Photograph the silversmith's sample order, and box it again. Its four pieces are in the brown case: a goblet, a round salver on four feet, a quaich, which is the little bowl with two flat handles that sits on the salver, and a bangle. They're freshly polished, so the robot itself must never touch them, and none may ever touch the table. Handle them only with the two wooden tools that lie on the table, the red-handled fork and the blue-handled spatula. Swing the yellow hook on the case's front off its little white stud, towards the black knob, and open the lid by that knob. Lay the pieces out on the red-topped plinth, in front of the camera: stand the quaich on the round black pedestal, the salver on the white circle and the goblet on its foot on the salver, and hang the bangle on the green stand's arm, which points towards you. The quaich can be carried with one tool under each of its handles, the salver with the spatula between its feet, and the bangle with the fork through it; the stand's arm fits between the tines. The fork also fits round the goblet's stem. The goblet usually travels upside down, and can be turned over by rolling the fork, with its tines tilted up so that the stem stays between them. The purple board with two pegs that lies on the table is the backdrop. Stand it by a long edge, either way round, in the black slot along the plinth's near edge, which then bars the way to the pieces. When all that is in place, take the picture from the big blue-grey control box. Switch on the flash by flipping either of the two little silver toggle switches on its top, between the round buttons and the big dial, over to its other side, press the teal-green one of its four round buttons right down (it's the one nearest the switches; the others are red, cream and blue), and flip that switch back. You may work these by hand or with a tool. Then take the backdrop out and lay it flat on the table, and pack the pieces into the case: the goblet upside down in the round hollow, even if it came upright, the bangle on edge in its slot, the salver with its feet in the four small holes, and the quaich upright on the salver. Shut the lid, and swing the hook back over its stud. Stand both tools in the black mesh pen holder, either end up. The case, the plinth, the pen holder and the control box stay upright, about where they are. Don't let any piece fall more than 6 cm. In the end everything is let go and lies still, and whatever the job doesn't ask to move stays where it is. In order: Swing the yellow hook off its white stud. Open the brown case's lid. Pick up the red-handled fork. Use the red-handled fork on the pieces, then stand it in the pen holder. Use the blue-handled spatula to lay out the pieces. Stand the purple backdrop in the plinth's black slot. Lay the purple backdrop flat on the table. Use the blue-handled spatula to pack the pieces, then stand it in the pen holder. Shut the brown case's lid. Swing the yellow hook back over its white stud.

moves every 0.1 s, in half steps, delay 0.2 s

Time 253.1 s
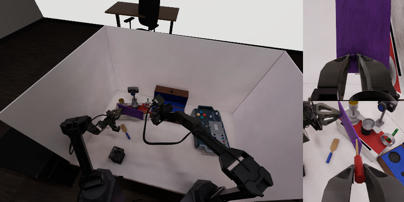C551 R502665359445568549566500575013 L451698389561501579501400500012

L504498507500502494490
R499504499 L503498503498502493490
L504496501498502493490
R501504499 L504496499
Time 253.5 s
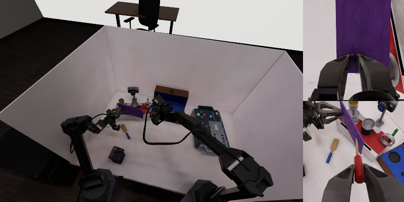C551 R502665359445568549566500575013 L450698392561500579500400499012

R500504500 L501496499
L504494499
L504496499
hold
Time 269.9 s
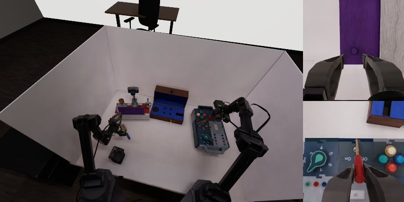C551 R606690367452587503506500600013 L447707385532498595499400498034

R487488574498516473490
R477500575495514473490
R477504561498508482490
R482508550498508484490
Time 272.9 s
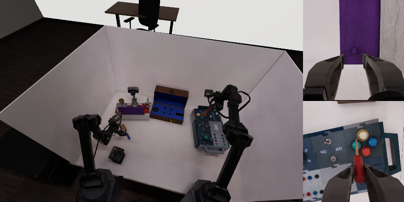C551 R608688386481598505528500596014 L447707385532498595499400498034

R499518499
R497518497
R496516496
R497514494
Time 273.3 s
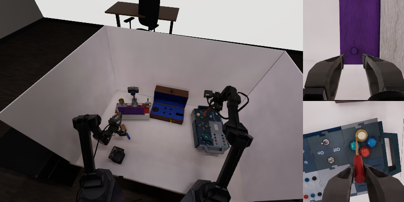C551 R608691386482598506529499596014 L447707385532498595499400498034

R497508494
R496506496
R496508496
R496508496
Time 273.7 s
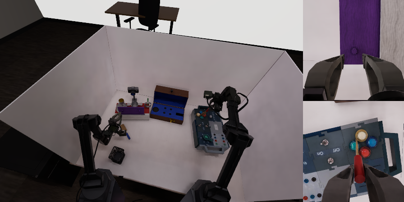C551 R608692386482598507529499596014 L447707385532498595499400498034

R499508496
R496508496
R496508496
R499508496
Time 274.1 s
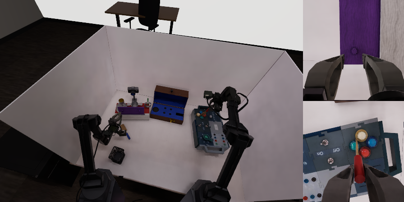C551 R608692386482598507529499596014 L447707385532498595499400498034

R497508497
R496508496
R496508496
R499508496
R499508496
R497506497
R497508497
R499508496
R499506496
R499508496
R497506497
R497512497
R497516497
R497514497
R499512499
R497516497
R500514497
R497514497
R496514499
R497514497
R497514497
R500514497
R497514497
R500514497
R497514497
R497514497
R496514499
R499516499
R497514497
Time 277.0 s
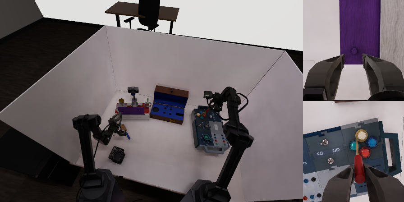C551 R608692386482598507529498596013 L447707385532498595499400498034

R497514497
R499516496
R497514497
R497514497
R499514499
R499474496
R497436492
R501426482501496504490
R507436473507494510490
R512454453512490517490
R515472436512486522490
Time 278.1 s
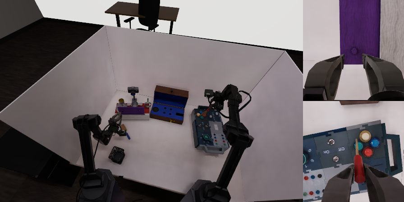C551 R606685384479598504525501597013 L447707385532498595499400498034

R514484425510486527490
R507488421509484528490
R500492425507484527490
R498498436507486524490
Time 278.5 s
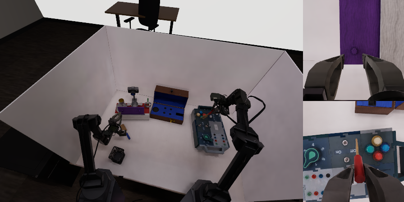C551 R607684371463593505514500599013 L447707385532498595499400498034

R497496458506492517490
R501506479503498508490
R500514494
R501518501
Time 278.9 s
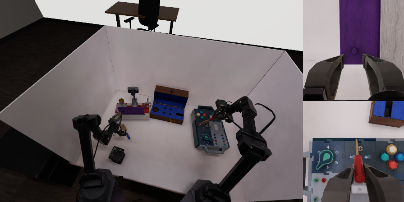C551 R606686363453588504507499600013 L447707385532498595499400498034

R504516501
R504512501
R501514499
R501516496497500503490
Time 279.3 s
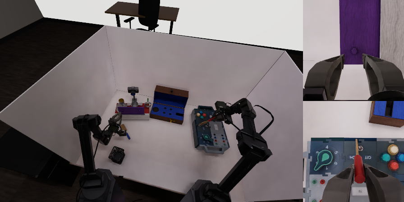C551 R606688363453588505507498600014 L447707385532498595499400498034

R500520494
R500520494496500504490
R500518494
R501512496
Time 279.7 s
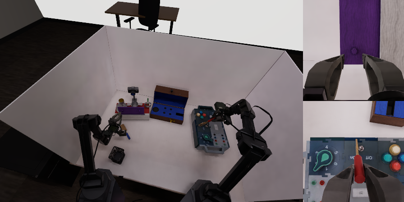C551 R606690363453588505507499600014 L447707385532498595499400498034

R503506497
R503504497
R504502499
R503504497
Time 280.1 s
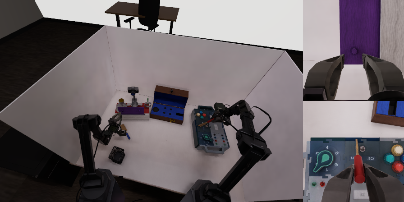C551 R606692363452588504507499600014 L447707385532498595499400498034

R503504497
hold
R504500499
hold
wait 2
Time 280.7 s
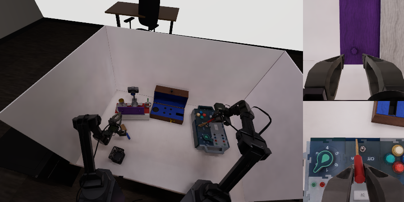C551 R606692363452587504507499600014 L447707385532498595499400498034

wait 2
R501502501
R501504504
R502502510
R503498517499500499490
R502496521
R502494524
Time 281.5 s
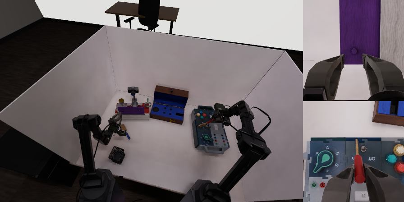C551 R606693363451587503507501600014 L447707385532498595499400498034

R500494520
R500492520
R499488521
R497490517
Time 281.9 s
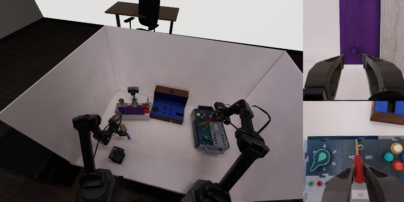C551 R607693365451587502508501600014 L447707385532498595499400498034

R495490514
R493490513
R493492510
R493492510
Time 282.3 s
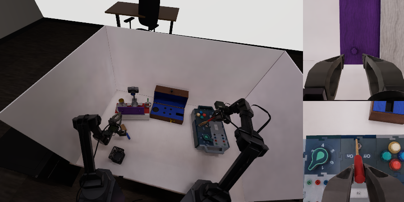C551 R608693366451587502508502600014 L447707385532498595499400498034

R493492510
R493494507
R490496507
R492496506
R494496506
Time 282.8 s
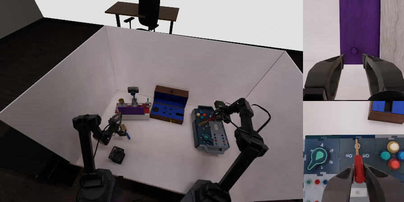C551 R608692367452588503508501600014 L447707385532498595499400498034

R493496504
R493498504
R494498503
R496500501
hold
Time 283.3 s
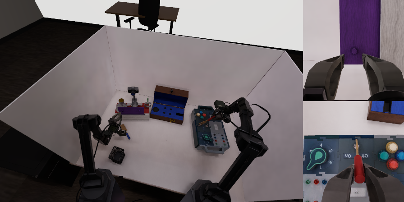C551 R608692367452588503507501600013 L447707385532498595499400498034

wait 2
R504484499
R514468497503500503490
R504460484
R500460469503502500490
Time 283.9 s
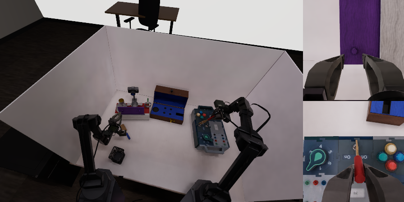C551 R606690368450587503506500600013 L447707385532498595499400498034

R502480469504504496490
R505502474
R510516479
R514516483
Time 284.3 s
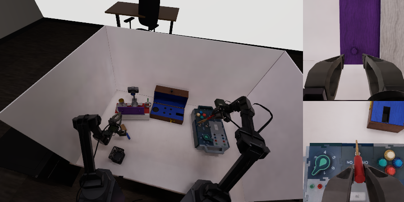C551 R603687365450586505507498600013 L447707385532498595499400498034

R518514487500502497490
R520514488
R520516488497502497490
R520520488496502499490
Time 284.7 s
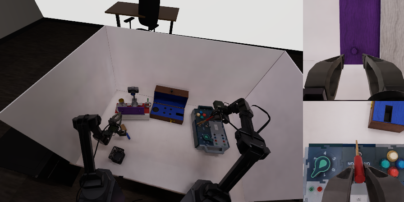C551 R603689365450586505507498600013 L447707385532498595499400498034

R520520486
R520520486
R520514486
R520514486
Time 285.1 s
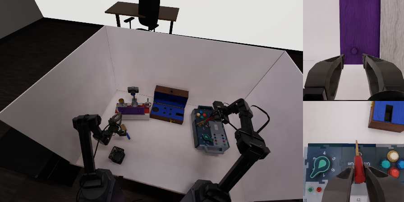C551 R603690365450586505507498600013 L447707385532498595499400498034

R521512487
R521512487
R520512488
R514508491
R511504494
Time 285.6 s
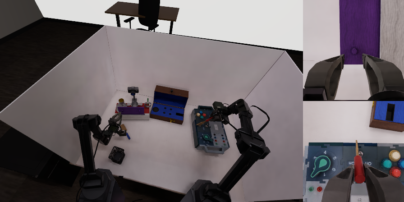C551 R604691364450586504506499600014 L447707385532498595499400498034

hold
hold
hold
hold
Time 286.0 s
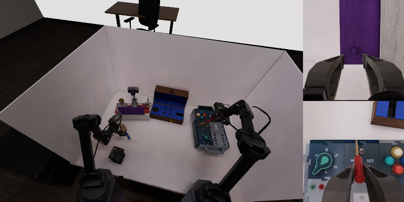C551 R605692363450587504507500600014 L447707385532498595499400498034

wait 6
R503498506
R502500510
R502498510
R502498507
R502496507
R502496507
R502498507
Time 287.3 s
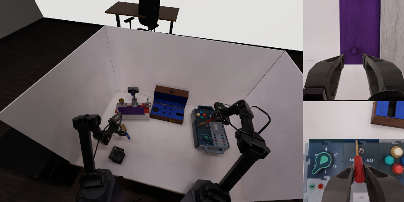C551 R605692364450587503507500600014 L447707385532498595499400498034

R500498503
hold
hold
hold
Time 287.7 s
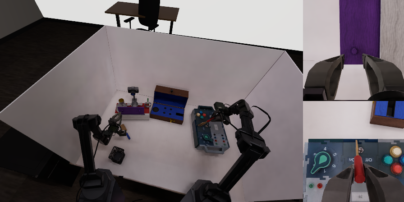C551 R606692364450587504507500600014 L447707385532498595499400498034

R499500507
R502500513
R499502510
R499500513
R500498517
R499496516
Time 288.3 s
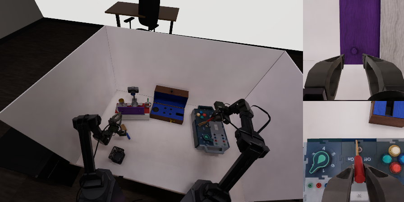C551 R606692365450586503507501600014 L447707385532498595499400498034

R497498511
R496498507
R496500504
R496500504
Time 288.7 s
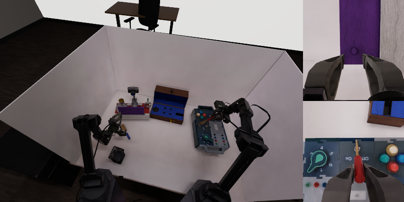C551 R607692367450587503508500600013 L447707385532498595499400498034

R496500504
R496500504
R496500504
R494500503
R494498503
R496498501
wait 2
R504500499
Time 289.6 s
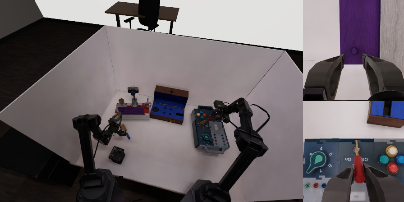C551 R605692368450587503507500600013 L447707385532498595499400498034

R506500497
R506500497
R503470491
R498440487
R496442487
R496428496
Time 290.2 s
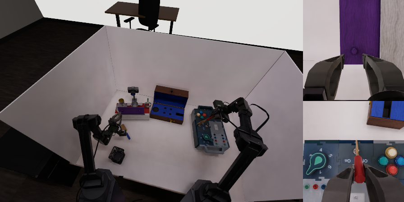C551 R605690367450586503507501600013 L447707385532498595499400498034

R499418501
R497416503
R472422500504506496490
R445432497503510494490
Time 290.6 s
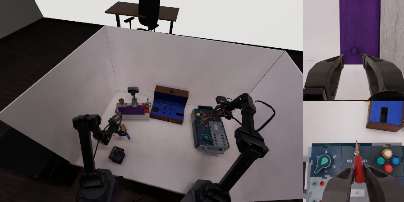C551 R605680367450586503508501600013 L447707385532498595499400498034

R438444495501510496490
R425466491500512497490
R422484489499516496490
R416490486499516496490
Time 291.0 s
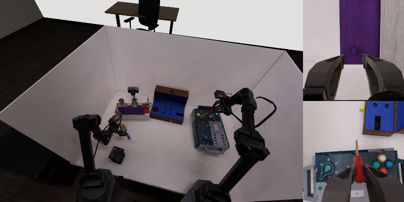C551 R596669368452588507516500599013 L447707385532498595499400498034

R413492483501514496490
R415494484503514497490
R418496484503514497490
R418496484503514497490
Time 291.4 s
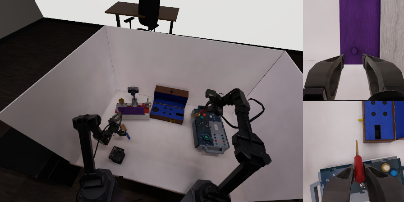C551 R582668366455589513527499596013 L447707385532498595499400498034

R413498483504514499490
R418496484506514500490
R418498484506512500490 L499504501
R419500483506512500490 L500502503
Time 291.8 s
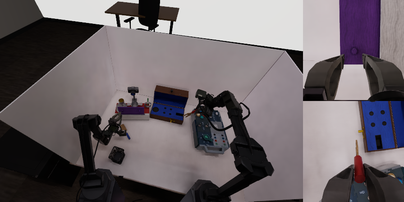C551 R569667365457589519535497594013 L447707385532498595499400498034

R419500483506510503490 L499504504
R419502486507510504490 L503506511
R419502486506512506490 L504506515499502499500
R419502486506512506490 L506508520
